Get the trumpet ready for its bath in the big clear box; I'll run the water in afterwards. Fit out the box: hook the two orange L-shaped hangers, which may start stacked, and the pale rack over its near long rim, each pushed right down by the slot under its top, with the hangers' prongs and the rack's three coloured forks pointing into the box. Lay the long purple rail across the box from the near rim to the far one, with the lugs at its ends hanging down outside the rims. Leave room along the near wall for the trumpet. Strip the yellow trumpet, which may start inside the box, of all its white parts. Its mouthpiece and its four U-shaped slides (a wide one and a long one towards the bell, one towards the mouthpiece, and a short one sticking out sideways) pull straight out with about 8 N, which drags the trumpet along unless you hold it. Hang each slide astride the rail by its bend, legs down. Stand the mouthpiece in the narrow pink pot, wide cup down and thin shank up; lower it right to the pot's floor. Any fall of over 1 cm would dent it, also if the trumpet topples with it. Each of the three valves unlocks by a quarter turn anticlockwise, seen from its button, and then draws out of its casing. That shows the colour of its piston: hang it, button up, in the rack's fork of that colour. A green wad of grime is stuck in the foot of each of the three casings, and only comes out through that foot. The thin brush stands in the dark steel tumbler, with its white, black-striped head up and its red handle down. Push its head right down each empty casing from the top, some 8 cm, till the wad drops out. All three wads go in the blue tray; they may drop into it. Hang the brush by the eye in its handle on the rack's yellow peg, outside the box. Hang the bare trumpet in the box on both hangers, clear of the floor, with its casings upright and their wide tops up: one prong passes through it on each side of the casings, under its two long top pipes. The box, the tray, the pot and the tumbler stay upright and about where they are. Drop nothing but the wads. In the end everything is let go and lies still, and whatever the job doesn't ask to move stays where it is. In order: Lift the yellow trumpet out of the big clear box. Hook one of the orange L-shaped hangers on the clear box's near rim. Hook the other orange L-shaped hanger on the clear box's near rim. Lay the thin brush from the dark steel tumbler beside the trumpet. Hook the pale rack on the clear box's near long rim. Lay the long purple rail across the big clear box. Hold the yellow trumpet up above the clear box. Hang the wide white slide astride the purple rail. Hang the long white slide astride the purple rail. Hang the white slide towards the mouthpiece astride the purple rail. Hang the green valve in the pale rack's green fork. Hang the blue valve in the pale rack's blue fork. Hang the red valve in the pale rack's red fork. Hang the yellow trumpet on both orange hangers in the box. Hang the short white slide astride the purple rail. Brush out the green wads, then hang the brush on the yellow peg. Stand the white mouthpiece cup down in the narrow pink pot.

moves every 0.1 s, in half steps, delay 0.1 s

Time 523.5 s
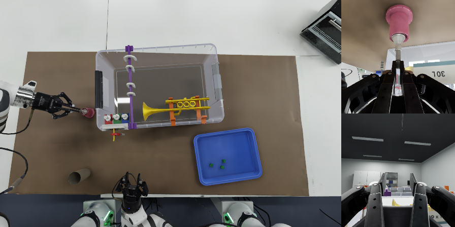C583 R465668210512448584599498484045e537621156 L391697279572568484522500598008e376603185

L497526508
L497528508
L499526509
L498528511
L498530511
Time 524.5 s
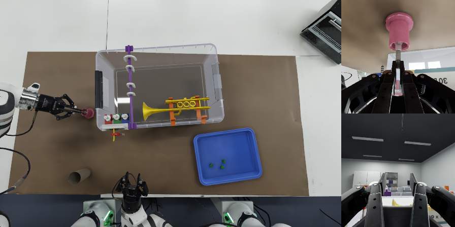C583 R465668210512448584599498484045e537621156 L391701278572568484522500598008e376604185

L499532513
L499532513
L499532513
L499534513
L499530513
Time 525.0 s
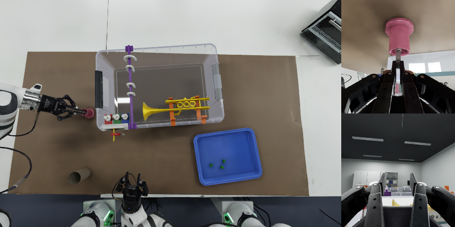C583 R465668210512448584599498484045e537621156 L391704278572568484521500598008e375605186

L499526513
L499522513
L499518513
L500500500
hold
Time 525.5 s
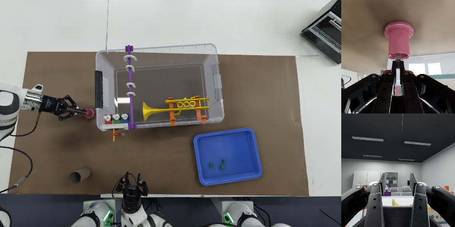C583 R465668210512448584599498484045e537621156 L391706278572568484521500598008e375605187

hold
hold
L500500500500500500514
L500500500500500500514
L500500500500500500514
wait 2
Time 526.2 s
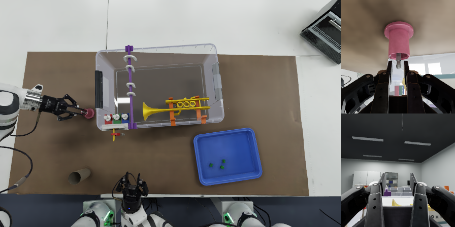C583 R465668210512448584599498484045e537621156 L391706278572568484521500598022e375605187

hold
hold
hold
hold
hold
hold
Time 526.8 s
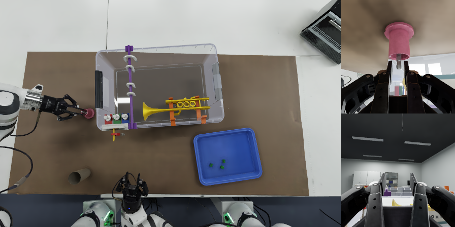C583 R465668210512448584599498484045e537621156 L391706278572568484521500598022e375605187

L491474503
L480450506
L472422506
L469400504
L476376501
L485360497
L492392495496496500500
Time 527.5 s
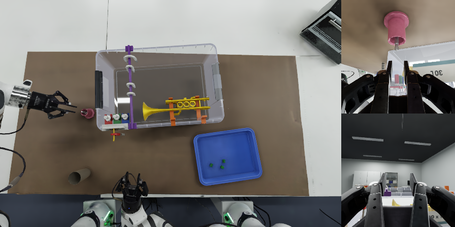C583 R465668210512448584599498484045e537621156 L387693280572568485523497597022e376604185

L494430494493496500500
L497468493493496500500
L497488493492496497500
L497494493492496497500
L497494493492496497500
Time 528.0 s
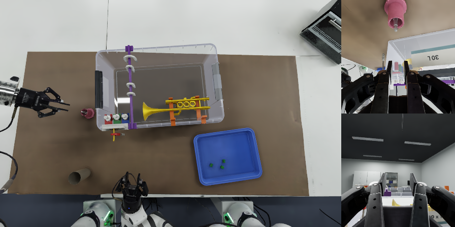C583 R465668210512448584599498484045e537621156 L386683280571569485523497597022e377601182

L498494496494496498500
L498496499
L501496503
L502498504
hold
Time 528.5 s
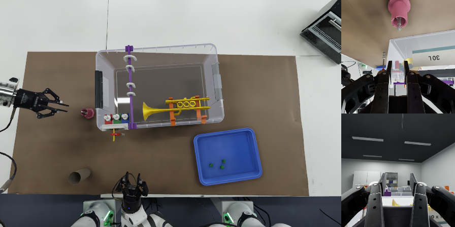C583 R465668210512448584599498484045e537621156 L386682279572568485521500598022e376601182

hold
hold
hold
hold
hold
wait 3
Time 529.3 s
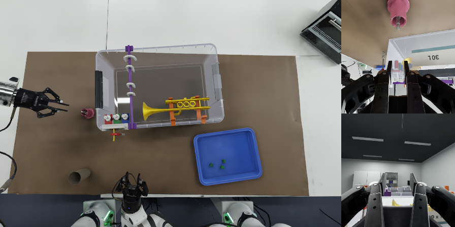C583 R465668210512448584599498484045e537621156 L386682280572568485521500598022e376601182

hold
hold
hold
hold
hold
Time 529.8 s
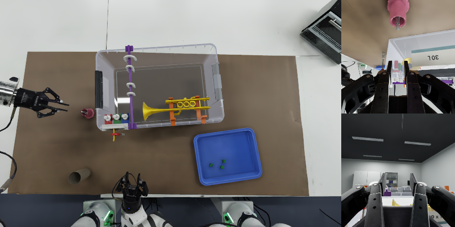C583 R465668210512448584599498484045e537621156 L386682280572568485521500598022e376601182

hold
hold
hold
hold
hold
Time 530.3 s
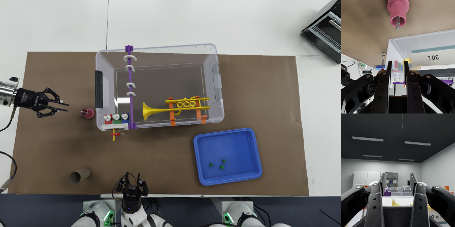C583 R465668210512448584599498484045e537621156 L386682280572568485521500598022e376601182

done
